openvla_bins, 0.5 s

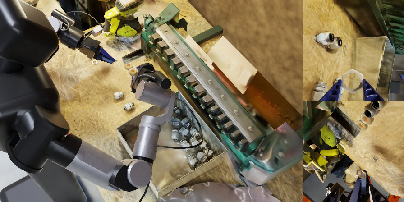R -62 -112 1342, -21 -32 92, -45 87 20, 36. L -166 -172 1449, 88 44 17, 30 -23 -93, 27. Camera 1281, 0 -52 -85

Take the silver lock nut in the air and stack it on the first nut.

127 143 126 104 157 69 92 92 124 165 183 83 141 31
